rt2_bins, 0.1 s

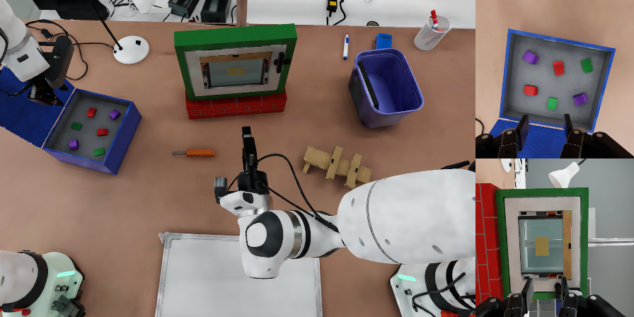R 354 -21 233, 99 11 0, 0 0 100, 38. L 456 485 247, 1 3 -100, -100 6 -1, 46. Camera 0 2 927, 38 0 -93, 1 -100 1

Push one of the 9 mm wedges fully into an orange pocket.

0 128 128 128 128 128 128 145 127 123 119 128 128 133 125
